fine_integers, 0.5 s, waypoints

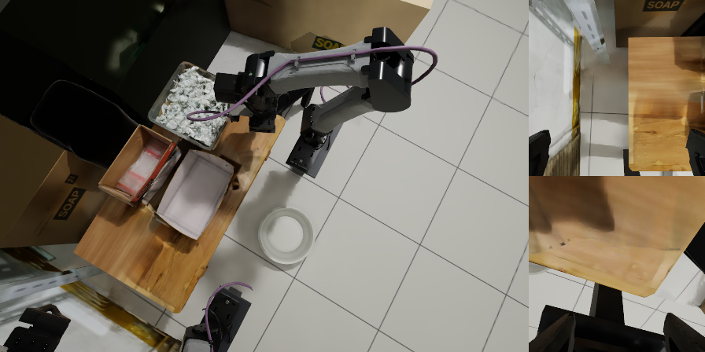R 144 -267 500, -4 -6 -100, 39 -92 4, 56. L 277 358 714, 48 0 -88, 0 -100 0, 90. Camera 5 -1 1260, 8 -16 -98, -88 -47 0
14369,-26714,49965,30312,6127,-850,5607,27747,35823,71415,30421,5,7733,8960

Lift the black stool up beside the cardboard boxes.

15541,-43998,44980,31603,2917,3185,5912,27744,35821,71420,30419,8,7732,8960
